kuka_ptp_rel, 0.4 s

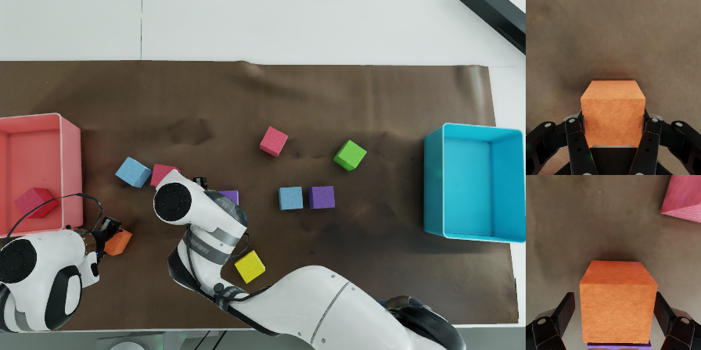R joints 37 45 16 -75 -15 119 -37, 483 156 39, 0 -1 -100, 100 7 0, 87. L joints -2 -14 -1 -159 0 147 118, 385 415 43, 1 0 -100, -89 46 -1, 61. Camera 461 16 899, 13 -3 -99, 0 -100 3

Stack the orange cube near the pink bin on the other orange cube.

R: PTP_REL {A1 -0.11, A2 -0.87, A3 0.21, A4 0.42, A5 0.24, A6 -1.24, A7 -0.18}
R: GRIP(87.4)
L: PTP_REL {A1 -0.15, A2 -2.21, A3 -0.12, A4 0.56, A5 -0.06, A6 -2.76, A7 -0.24}
L: GRIP(21.7)
